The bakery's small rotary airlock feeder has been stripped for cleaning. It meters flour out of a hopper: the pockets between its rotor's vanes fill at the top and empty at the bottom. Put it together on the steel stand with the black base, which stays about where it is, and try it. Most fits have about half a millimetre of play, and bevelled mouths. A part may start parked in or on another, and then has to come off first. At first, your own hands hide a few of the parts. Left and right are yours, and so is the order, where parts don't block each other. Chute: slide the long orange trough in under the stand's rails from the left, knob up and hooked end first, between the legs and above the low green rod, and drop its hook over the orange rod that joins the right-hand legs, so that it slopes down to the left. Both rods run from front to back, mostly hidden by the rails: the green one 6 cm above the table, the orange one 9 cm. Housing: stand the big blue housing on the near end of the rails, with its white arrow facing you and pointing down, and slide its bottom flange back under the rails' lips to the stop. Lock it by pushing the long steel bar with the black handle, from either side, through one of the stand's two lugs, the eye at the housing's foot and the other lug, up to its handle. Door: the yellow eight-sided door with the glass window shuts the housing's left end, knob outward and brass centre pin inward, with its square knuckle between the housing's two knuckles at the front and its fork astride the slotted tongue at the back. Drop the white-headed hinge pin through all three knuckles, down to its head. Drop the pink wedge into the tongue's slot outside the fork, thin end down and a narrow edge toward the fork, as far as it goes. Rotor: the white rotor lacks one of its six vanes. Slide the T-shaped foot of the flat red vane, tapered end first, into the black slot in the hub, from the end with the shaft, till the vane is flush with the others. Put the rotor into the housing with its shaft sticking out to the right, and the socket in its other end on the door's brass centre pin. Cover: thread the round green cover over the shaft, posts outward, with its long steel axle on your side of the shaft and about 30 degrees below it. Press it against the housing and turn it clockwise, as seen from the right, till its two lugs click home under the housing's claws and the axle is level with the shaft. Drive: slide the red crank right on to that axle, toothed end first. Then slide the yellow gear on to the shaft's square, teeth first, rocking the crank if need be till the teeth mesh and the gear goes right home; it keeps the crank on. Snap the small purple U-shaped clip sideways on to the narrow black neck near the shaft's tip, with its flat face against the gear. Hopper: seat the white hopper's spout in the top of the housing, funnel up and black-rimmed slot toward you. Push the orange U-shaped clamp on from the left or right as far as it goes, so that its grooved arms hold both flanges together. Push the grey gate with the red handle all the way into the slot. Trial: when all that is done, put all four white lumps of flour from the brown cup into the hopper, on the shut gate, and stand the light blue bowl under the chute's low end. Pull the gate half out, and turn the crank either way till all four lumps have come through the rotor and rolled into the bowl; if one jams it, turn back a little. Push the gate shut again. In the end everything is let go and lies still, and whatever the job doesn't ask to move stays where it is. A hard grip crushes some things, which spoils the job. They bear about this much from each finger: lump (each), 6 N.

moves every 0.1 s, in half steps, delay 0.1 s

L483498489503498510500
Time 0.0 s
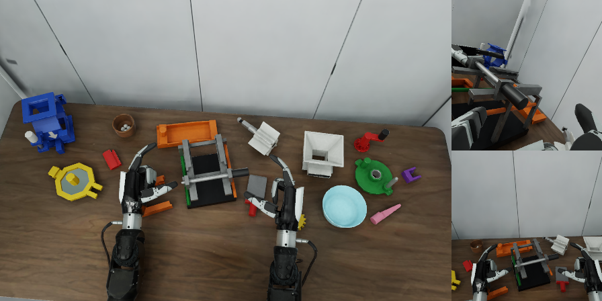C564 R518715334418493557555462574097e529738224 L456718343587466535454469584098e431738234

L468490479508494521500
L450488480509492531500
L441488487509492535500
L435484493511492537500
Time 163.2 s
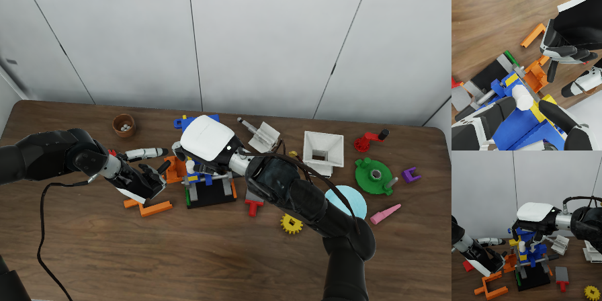C564 R477688331475596513414472542024e561691289 L459705342568513573497599486037e388631296

hold
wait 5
R521482490500502502500
R540464479499504506500
R563462485503508510500
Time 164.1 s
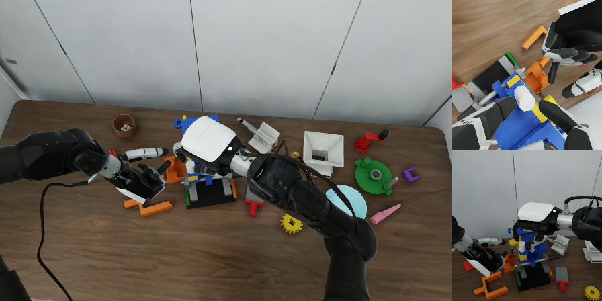C564 R479686329474596512414472543025e563691288 L459705342568513573497599486037e388631296

R576472494507510509500
R576482496505510508500
R576498498506510503500
R576510500510512501500
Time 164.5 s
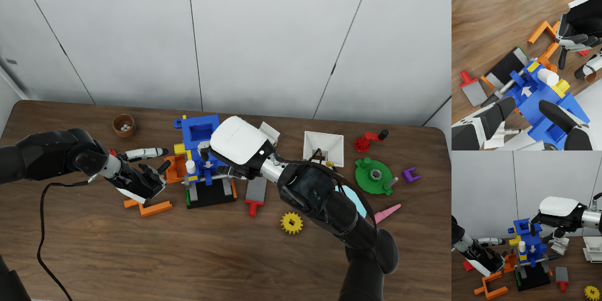C564 R492681328470594516418466547025e573692282 L459705342568513573497599486037e388631296

R576520498508512501500
R574528498508512499500
R574532500508514497500
R572534500508514495500e535532439
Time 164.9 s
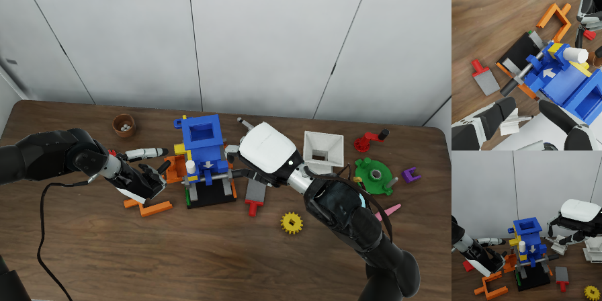C564 R505684327470593523422462550025e583696272 L459705342568513573497599486037e388631296

R572536500508514495500e531530437
R572538498508514495500
R572540498505516494500
R572540496505514494500
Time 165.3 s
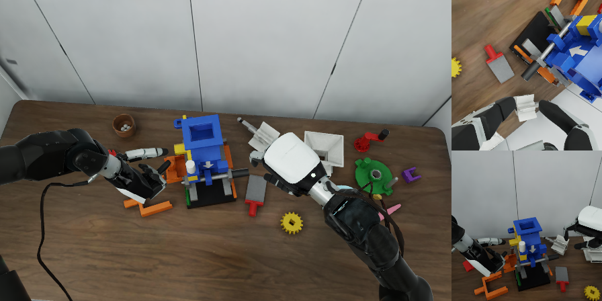C564 R519691328475592531426462555025e589701261 L459705342568513573497599486037e388631296

R570540494505512492500
R570540496505514492500
R572540496505514492500
R574540494505514490500
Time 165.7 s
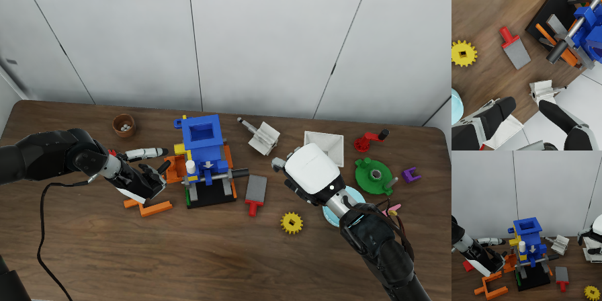C564 R531697327482591537429462559025e594703249 L459705342568513573497599486037e388631296

R574540494503514490500
R572538494503512490500
R574538494503512488500
R574536492501512488500
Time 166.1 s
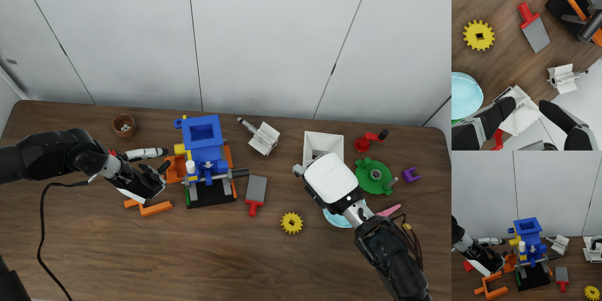C564 R544704326491590542432464564025e598703238 L459705342568513573497599486037e388631296

R574536492501512488500
R574536492503512488500e528470449
R572536492501512488500e528466453
R575538490499512486500
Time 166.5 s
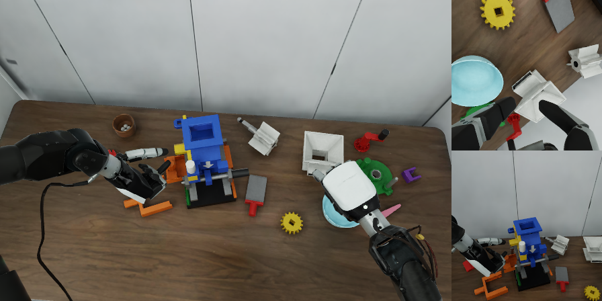C564 R557709325501589545434467567025e602700229 L459705342568513573497599486037e388631296

R576538492499512486500
R571538490499510488500
R571536490499510488500e518468470
R574536492499510488500e520464474
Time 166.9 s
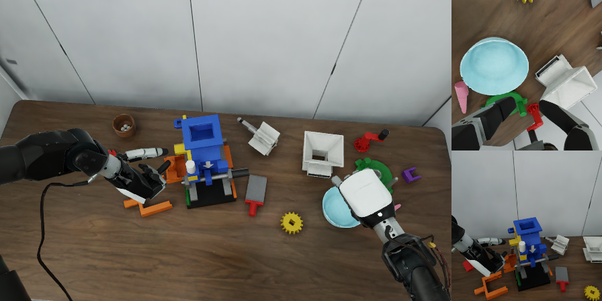C564 R570716324511589545437472572025e605697223 L459705342568513573497599486037e388631296

R574536492499510486500
R571540490497512486500
R569542490495512488500
R569540490497510488500
